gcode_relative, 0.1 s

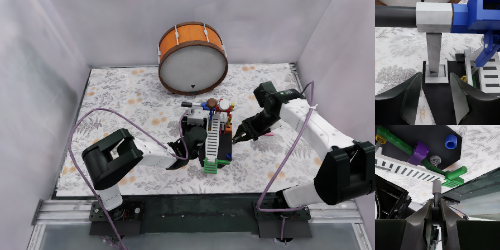R 230 -151 144, 0 34 -94, -88 -44 -16, 9. L 331 5 100, 96 -12 -24, -12 -99 2, 42. Camera -126 23 853, 51 2 -86, 0 -100 -2

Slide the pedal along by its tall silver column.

T1 G91 G1 X-1.6 Y1.3 Z-6.6 A-0.4 B1.1 C-0.6 S0.0
